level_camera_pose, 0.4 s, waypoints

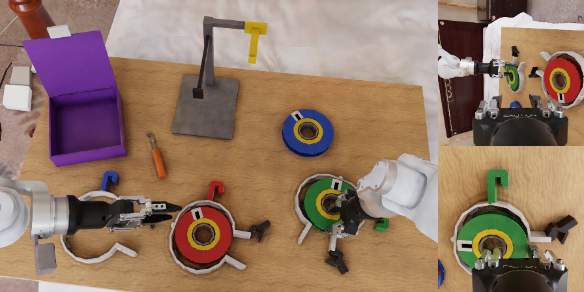R 247 954 278, -23 97 7, -24 2 -97, 43. L -89 787 247, 89 43 16, -43 90 -4, 53. Camera 1072, 0 90 44, 100 0 0
R562739319477597507476502403043 L478697312589543516457590496053

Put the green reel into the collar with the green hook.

R561741320477597507477502403000 L478697312589543516457590496054
